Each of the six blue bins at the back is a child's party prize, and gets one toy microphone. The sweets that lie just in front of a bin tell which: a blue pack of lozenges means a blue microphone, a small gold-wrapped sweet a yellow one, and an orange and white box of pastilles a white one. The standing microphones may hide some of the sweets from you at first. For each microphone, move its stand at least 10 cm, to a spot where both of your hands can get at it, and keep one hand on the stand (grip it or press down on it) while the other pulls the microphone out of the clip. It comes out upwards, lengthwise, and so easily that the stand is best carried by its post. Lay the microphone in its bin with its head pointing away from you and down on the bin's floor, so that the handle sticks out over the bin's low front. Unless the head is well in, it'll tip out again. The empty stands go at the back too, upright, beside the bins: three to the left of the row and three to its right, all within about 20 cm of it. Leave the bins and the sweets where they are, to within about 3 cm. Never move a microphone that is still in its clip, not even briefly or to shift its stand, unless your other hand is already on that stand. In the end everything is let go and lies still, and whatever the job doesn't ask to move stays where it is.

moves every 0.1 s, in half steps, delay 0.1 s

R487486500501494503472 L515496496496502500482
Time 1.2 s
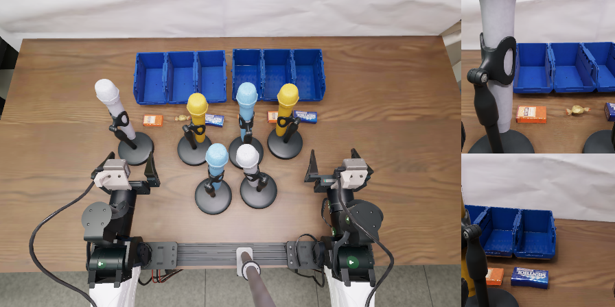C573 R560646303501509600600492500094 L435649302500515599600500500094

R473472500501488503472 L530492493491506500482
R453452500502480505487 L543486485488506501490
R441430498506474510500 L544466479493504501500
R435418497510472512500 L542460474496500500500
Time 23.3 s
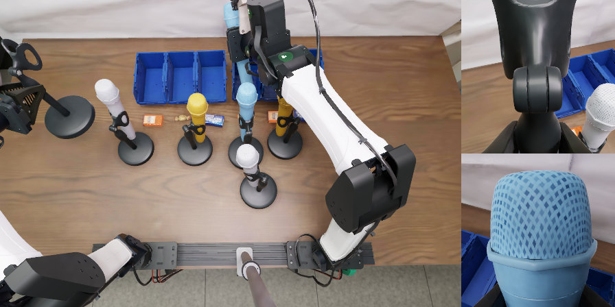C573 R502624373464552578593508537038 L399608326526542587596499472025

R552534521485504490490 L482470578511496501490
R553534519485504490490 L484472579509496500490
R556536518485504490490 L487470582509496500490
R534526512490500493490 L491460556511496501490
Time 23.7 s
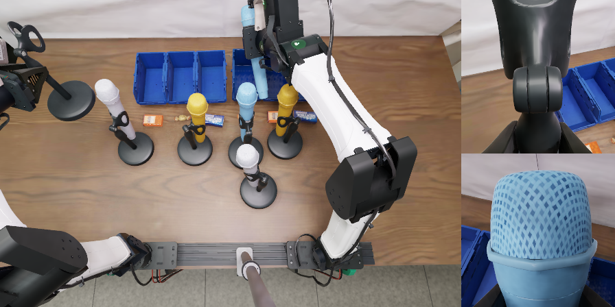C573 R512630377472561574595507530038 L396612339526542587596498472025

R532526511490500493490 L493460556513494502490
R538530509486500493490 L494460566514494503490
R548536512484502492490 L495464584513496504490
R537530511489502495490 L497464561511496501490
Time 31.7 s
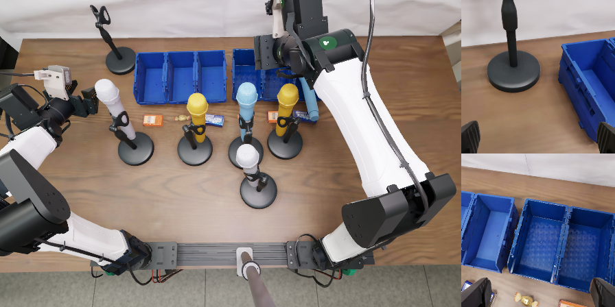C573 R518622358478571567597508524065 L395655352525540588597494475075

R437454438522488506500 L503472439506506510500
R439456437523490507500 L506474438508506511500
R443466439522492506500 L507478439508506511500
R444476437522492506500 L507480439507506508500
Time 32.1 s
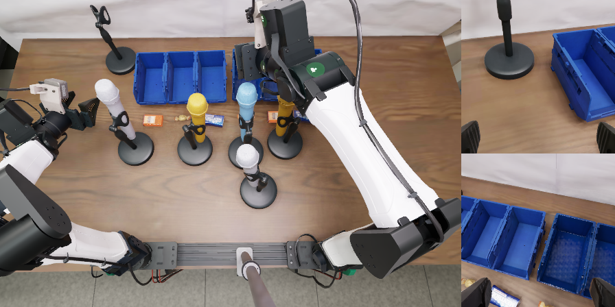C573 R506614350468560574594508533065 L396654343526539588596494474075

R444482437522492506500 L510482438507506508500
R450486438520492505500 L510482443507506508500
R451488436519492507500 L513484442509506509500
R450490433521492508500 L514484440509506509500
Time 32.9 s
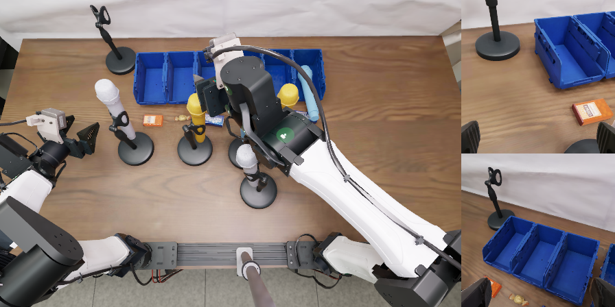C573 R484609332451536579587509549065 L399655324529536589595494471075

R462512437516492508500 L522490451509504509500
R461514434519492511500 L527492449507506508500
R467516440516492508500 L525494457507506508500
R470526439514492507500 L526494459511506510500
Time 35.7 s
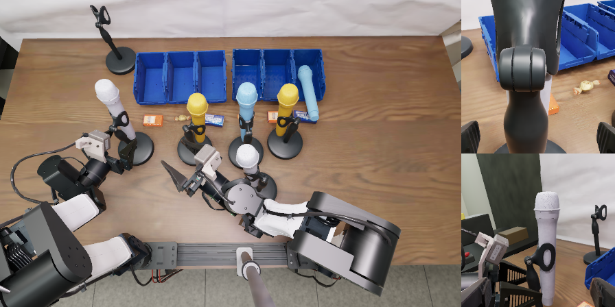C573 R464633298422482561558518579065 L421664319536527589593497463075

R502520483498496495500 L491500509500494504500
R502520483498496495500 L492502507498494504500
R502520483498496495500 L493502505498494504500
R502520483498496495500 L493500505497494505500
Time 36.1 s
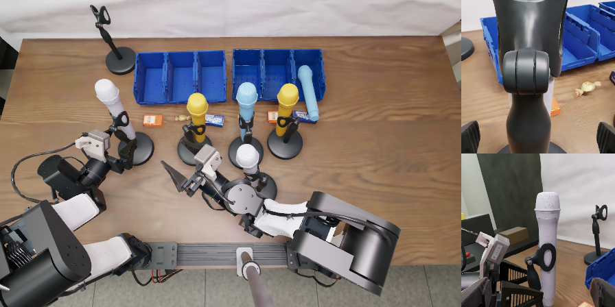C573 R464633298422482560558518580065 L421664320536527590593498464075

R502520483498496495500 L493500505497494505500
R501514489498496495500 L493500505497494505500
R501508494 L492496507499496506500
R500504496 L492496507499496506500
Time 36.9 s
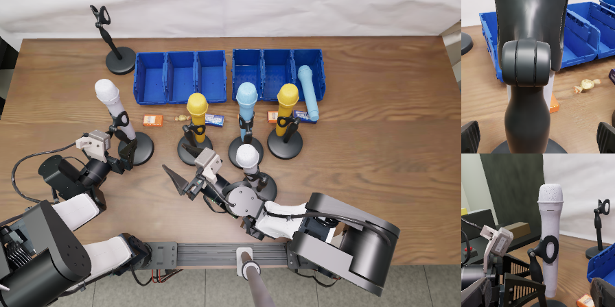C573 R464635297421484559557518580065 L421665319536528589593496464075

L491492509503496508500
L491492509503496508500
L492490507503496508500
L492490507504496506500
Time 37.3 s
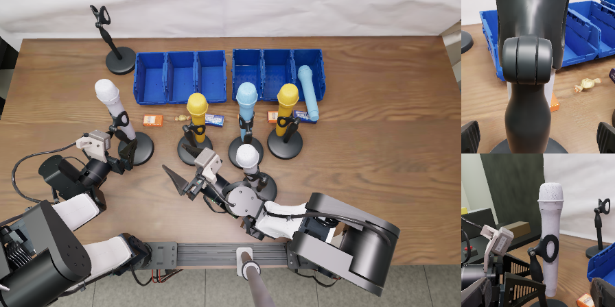C573 R464635297421485559557518580065 L421665319535529589593496465075

L494490508504496506500
L494490508504498506500
L495494506502498505500
R503496499 L495492506502496505500
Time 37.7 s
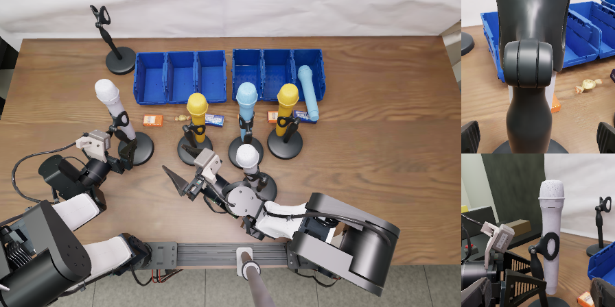C573 R464636296420486559557518581065 L421665320535528589593496465075

R503496499 L493492505502496505500
R503496499 L493494505502496505500
R500494500 L493492505502498505500
R500494500 L495492506502498505500
R500492500 L493492505502498505500
R500492500 L492492507502496505500
R500492500 L494492508502496505500
R500492500 L492492507504496506460
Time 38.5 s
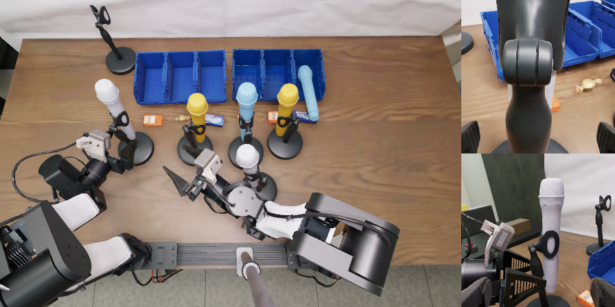C573 R464636296420486559557518581065 L421665320535529589593496465075

R500492500 L493492505504498506460
R500492500 L493492505502498505460
R500492500 L495494506500498504464
R500492500 L496494505500498504475
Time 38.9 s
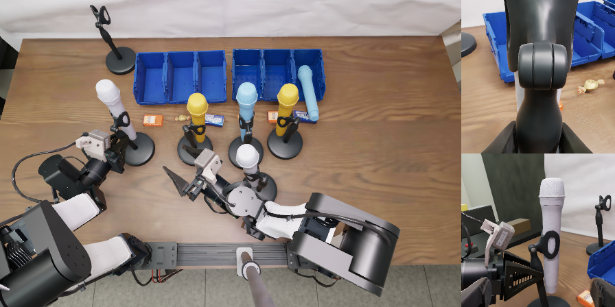C573 R464636296420486559557518581065 L421665320534528590594497465025

R500494500 L496492505503498504476
R500496500 L496492505503498504476
L496494505501498503476
R503498499 L499466493
R504498497504500502500 L501440480
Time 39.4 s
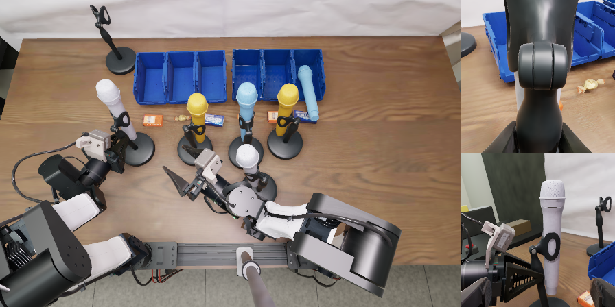C573 R464636296420485559556518581065 L421664319534529589594496465025

R505500498 L500424478505500507490
R509502495 L506410478514504511490
R510512494504500497500 L517394479522510515490
R507510495 L517396488525512517490
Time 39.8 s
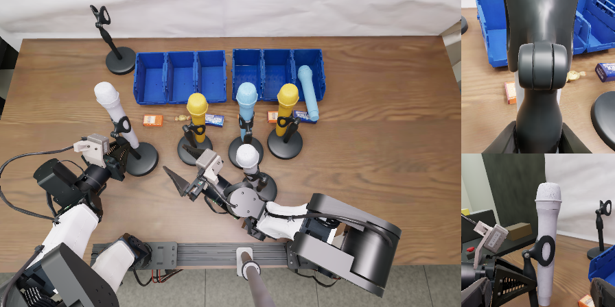C573 R465635296421484559556518581065 L424662313534536587594488468025

R509508495 L527402482527520518490
R510512494504498495500 L538410472524526514490
R508510493504498495500 L536418477526524515490
R508508493 L543422476530528517490
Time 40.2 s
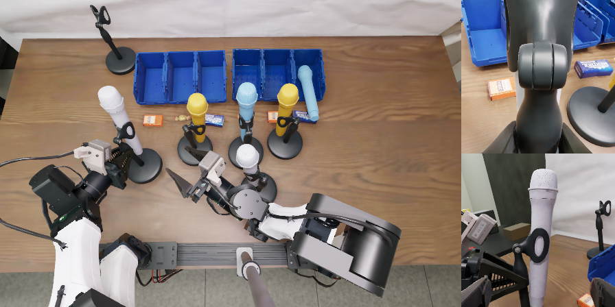C573 R466635295420483558556517581065 L429657306539536585592487463025

R510506494 L550434466528530516490
R509504495 L544442473525528512490
R507500495504502500500 L544454473529530514490
R506500492 L553474464527532513490
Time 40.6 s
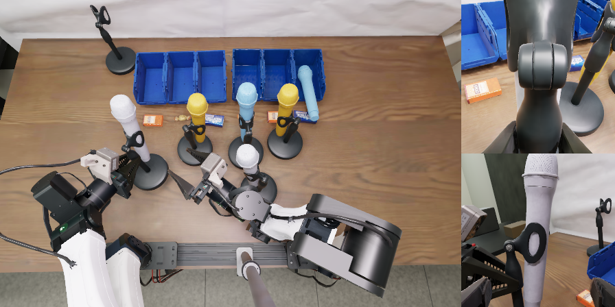C573 R467636294420484558555517582065 L436654301546535582589490455025

R505502494 L545474471523528511490
R501506498502504501500 L543496472523528511490
R497506501 L543516472522528510490
R496510503 L539514475519524507490
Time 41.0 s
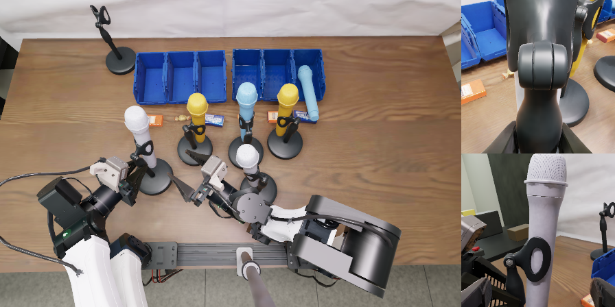C573 R467634292420480556554517583065 L442658295552535578584496446025

R484514510498508499500 L528514487518518504490
R475514515498508499500 L520508496521516503490
R474512516498508499500 L517506497516514499490
R475508524500508500500 L518500495513514495490
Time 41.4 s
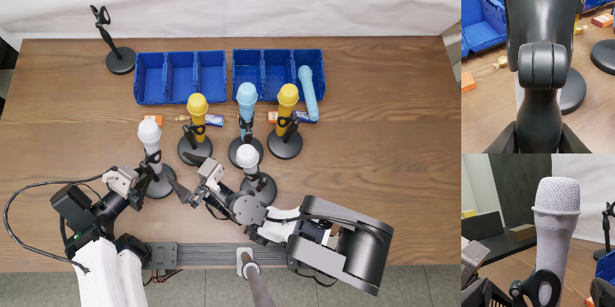C573 R464635292420481557554517582065 L443663294552535578583501444025

R473510527500508500500 L518494495512512495490
R473512529498506499500 L516496494510510494490
R477512529499506497500 L514498494507508495490
R481512526499506497500 L514500494505508494490
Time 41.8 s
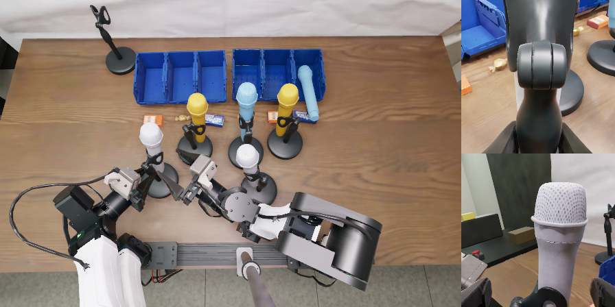C573 R460635294420480557554518582065 L444664294555532577581502442025

R482514527499506497500 L513502495505508494490
R484516528499506497500 L512504495503506493490
R483516530499506497500 L511506492502504492490
R486516529499506497500 L511508492501504494490
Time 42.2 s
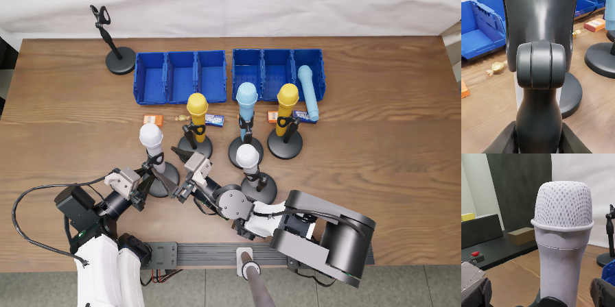C573 R458635295420480557554518582065 L444664294556530577580502441025

R490514524499506497500 L511506492500504496490
R495514520 L510506494
R498514519 L510506494
R498514521499506497500 L508506493
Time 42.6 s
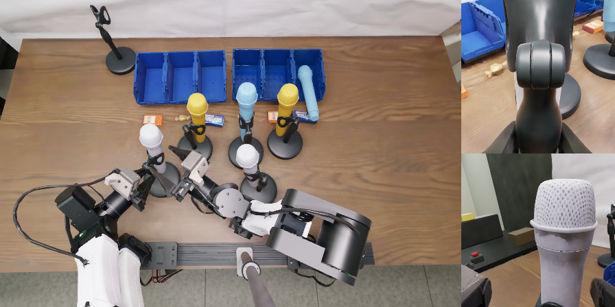C573 R457635295420480557554518582065 L445664294557529577580501440025

R498514521499506497500 L508506493
R498514519499506497500 L508506493
R498514519 L508506493
R497514521499506497500 L508506493
R498514521499506497500 L508506493
R498514521499506497500 L508506493
R498514519 L508506493
R498514519 L508506493
R498514519499506497500 L508506493
R498514521499506497500 L508506493
R498514521499506497500 L507506495
R498514521499506497500 L507506495
R484518541499506497500 L504504497
R470522561499508497500 L498500499500500500490
R466520566498508499500
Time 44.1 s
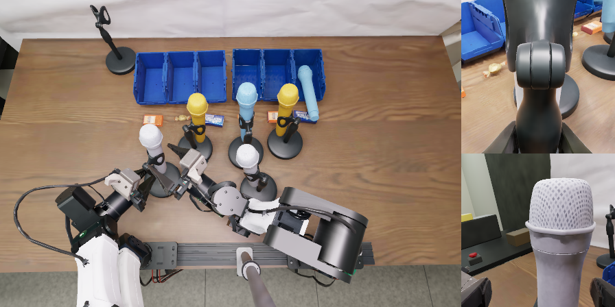C573 R455636298421480558556518581065 L445665294558528577580500440025

R466514557
R472510544
R476508535
R486508524500502500460
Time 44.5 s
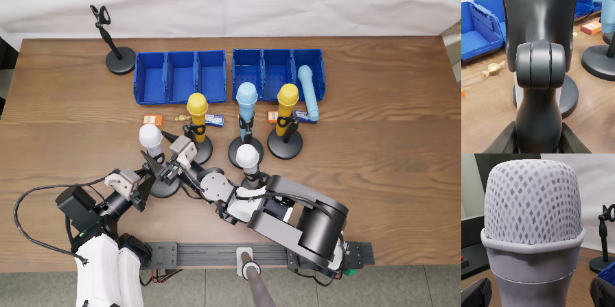C573 R450637306423480561558517579065 L445665294558528577580500440025

R491510514500500500460
R498512513498502499460
R502514519498506499464
R502514519498506499464
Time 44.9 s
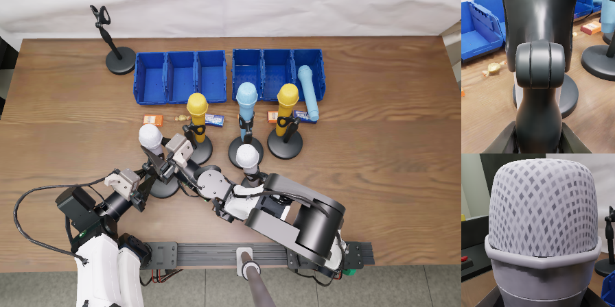C573 R448636306422479559556517581037 L445665294558528577580500440025

R502514519498506499464
R509486513501506507490
R514458507505504513490
R519434502508504520490
R524408496511504528490
R530380499513504528490
R534354503515504529490
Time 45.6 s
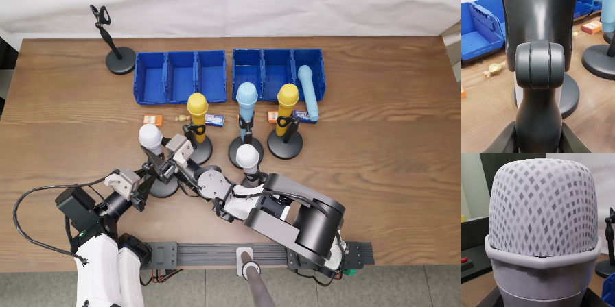C573 R448636306422479559556517581037 L445664294557528577580501440025

R532358502513504528490
R532360502514504531490
R522390506506502516490
R519388511501500507490
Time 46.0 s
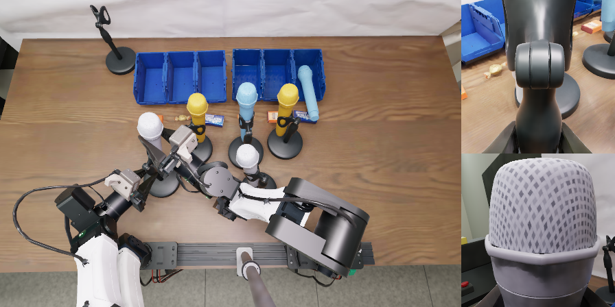C573 R451622307425471559556518581037 L445664294558528577580502439025

R522374506504500511490
R525360508507498512490
R521372508504496506490
R518390504502496505490
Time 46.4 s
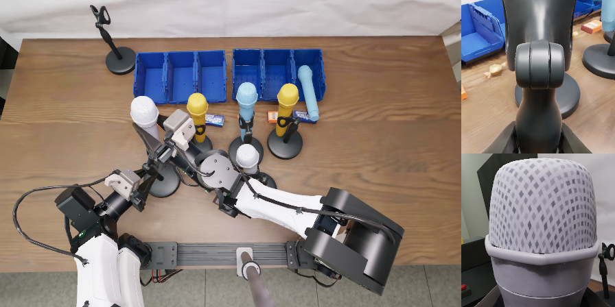C573 R453610309425475561558518579037 L445664294558528577580502440025

R519382502503496508490
R517390502502494505490
R517402502504496506490
R511416510503498508490
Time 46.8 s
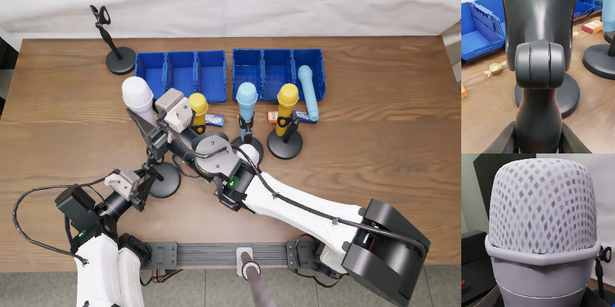C573 R453600312423481561559517579037 L445664294557529577580501440025

R503434517504500506490
R502448523502500505490
R500458522502500505490
R497472521499500502490
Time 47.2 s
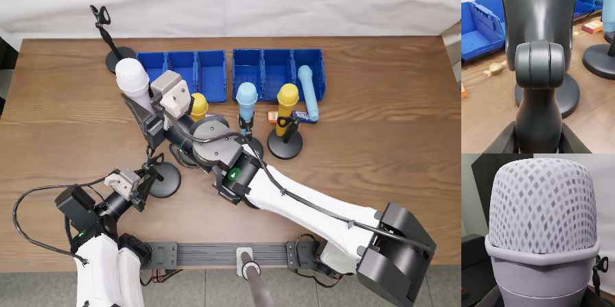C573 R454593315424481562560517578037 L444664294557529577580501440025

R493482519
R493482519499500502490
R493480519499500502490
R493480519499500502490
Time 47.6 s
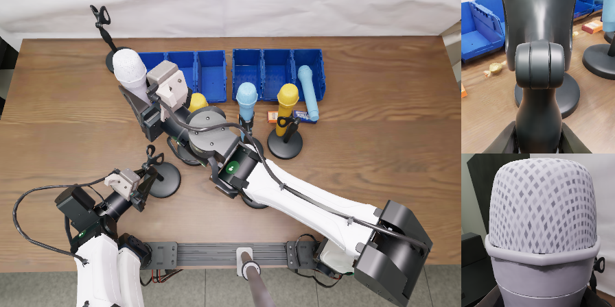C573 R453592318424483563561517577037 L444664294557529577580501440025

R497480514
R498482508
R500484504
R499484502
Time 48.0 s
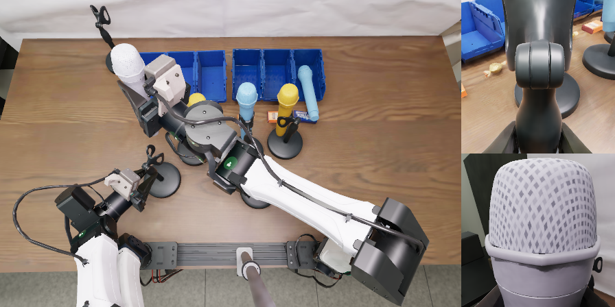C573 R452592320425484564562517577037 L444664294557529577580501440025

R499484502
R499484502
R499484502
R499484502
R499486502
R499492502
R499496502
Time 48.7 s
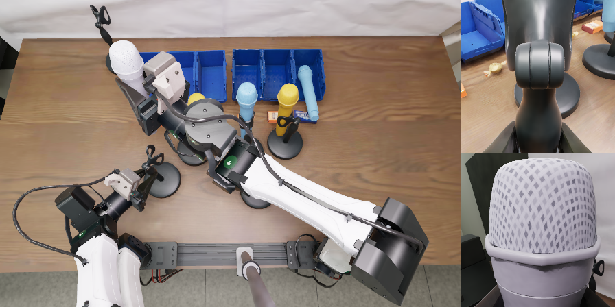C573 R452590320425483564561518577037 L444665294557529577580501440025

hold
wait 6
R504508520498504495490 L500470500
R507516537495508491490 L500440500
R508514535496508494490 L496438503
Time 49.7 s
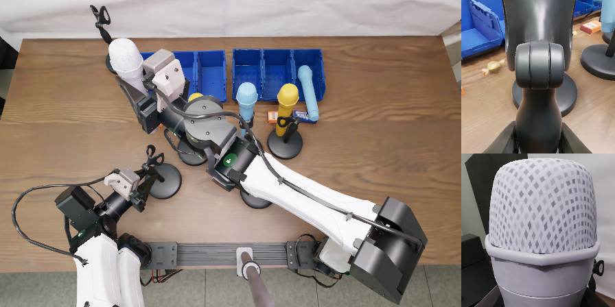C573 R452590322425484564562518577037 L445664293558530576580496440025

R510520547495510491490 L481424520512498508490
R513526560493512488490 L472410531514494507490
R513524555494510490490 L474416530514494507490
R515526556494510490490 L470422534512492503490
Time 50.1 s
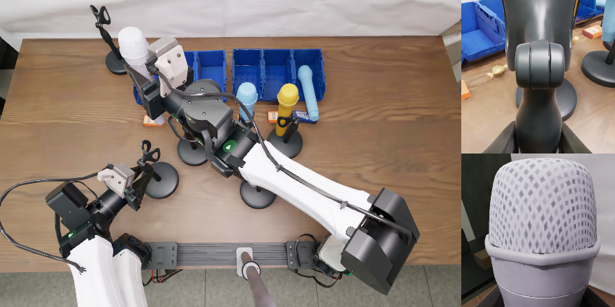C573 R455595332429492570568517571037 L443656295555532577582498443025

R516530559491510487490 L464426538508490502490
R516528559491510487490 L459424542508488502490
R522530564491512487490 L454426549508486502490
R525532563489512486490 L450432552508484502490
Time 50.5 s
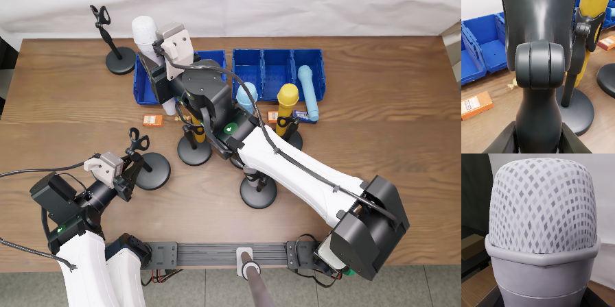C573 R458601343433503574574517565037 L437650301550532581585498448025

R526534561488512488490 L450432552506484501490
R533536560486512487490 L448434557506482501490
R538538559483512485490 L445434562508480502490
R540536555485512486490 L445436562508480502490
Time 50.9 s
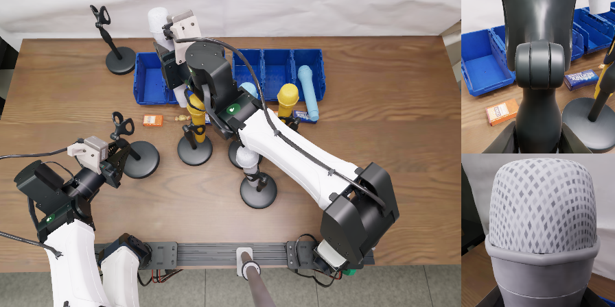C573 R463607352439515578579516559037 L430646308543532585589498455025

R544534552484512488490 L446440565506480501490
R545538549482512487490 L444440570506478501490
R544538546479512488490 L444440570506478501490
R550540544479512488490 L440440573507474503490
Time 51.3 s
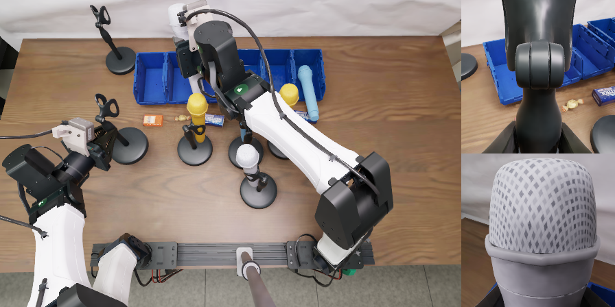C573 R472616363449532580586515549037 L421642319533532589594497466025

R551540541478512490490 L436442576507474503490
R552540539478512490490 L436442576509472504490
R554542535478512490490 L436442578509472504490
R557544534478512491490 L435442579509470504490
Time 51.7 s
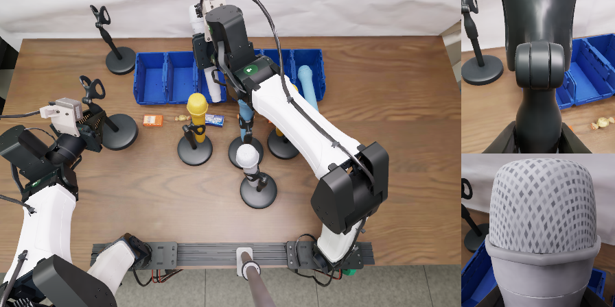C573 R481622369457545578590514541037 L413641328524533591597496475025

R556546532478512491490 L435440579510470507490
R557548530478512491490 L432442580512470508490
R558550526477512493490 L432440580512468508490
R558552524477512493490 L432440580512468508490
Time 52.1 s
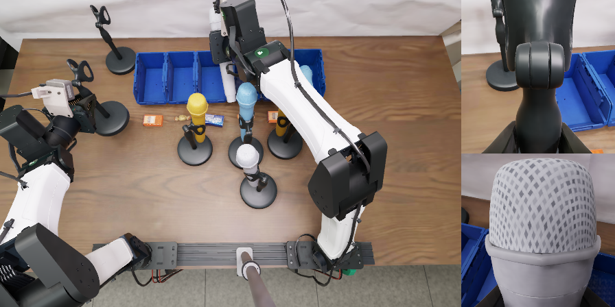C573 R493632375467560573594514531037 L404641341512535593599496489025

R560552523476512495490 L432440580512468508490
R559554520476510495490 L430440579514468509490
R560554518476510495490 L430440579515466510490
R559556515476510495490 L433442579516466508490
